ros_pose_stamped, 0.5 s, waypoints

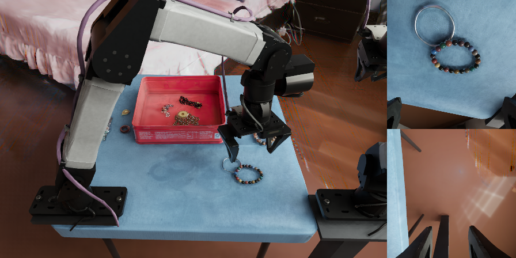R 243 -345 193, 32 0 -95, -1 -100 0, 32. L 94 -69 89, -15 -3 -99, 32 -95 -2, 89. Camera -314 47 557, 72 3 -70, 2 -100 -1
right_pose: {position: {x: 0.2432, y: -0.3450, z: 0.1930}, orientation: {x: -0.987, y: 0.003, z: -0.164, w: 0.001}}
right_gripper: {position: 0.0324}
left_pose: {position: {x: 0.0942, y: -0.0686, z: 0.0889}, orientation: {x: 0.984, y: 0.160, z: -0.077, w: 0.000}}
left_gripper: {position: 0.0890}

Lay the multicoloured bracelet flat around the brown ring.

right_pose: {position: {x: 0.2431, y: -0.3449, z: 0.1928}, orientation: {x: -0.987, y: 0.003, z: -0.163, w: 0.001}}
right_gripper: {position: 0.0326}
left_pose: {position: {x: 0.0975, y: -0.0724, z: 0.0476}, orientation: {x: 0.986, y: 0.150, z: -0.069, w: 0.011}}
left_gripper: {position: 0.0896}
